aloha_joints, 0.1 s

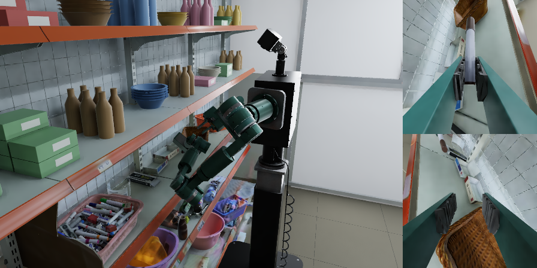R joints 104 -77 -73 -116 -127 -82 109, 439 -267 154, 56 69 -46, 80 -28 54, 37. L joints 48 74 -24 -102 -15 54 9, 426 23 129, 46 -70 -54, -80 -6 -60, 14. Camera -225 1396 779, 35 -87 -34, -93 -37 0
[0.846, 1.290, -0.424, -1.784, -0.255, 0.934, 0.165, 0.17, 1.808, -1.350, -1.277, -2.024, -2.216, -1.436, 1.906, 0.46]

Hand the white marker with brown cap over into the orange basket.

[0.835, 1.312, -0.408, -1.756, -0.250, 0.910, 0.180, 0.00, 1.819, -1.364, -1.308, -2.023, -2.231, -1.433, 1.893, 0.47]
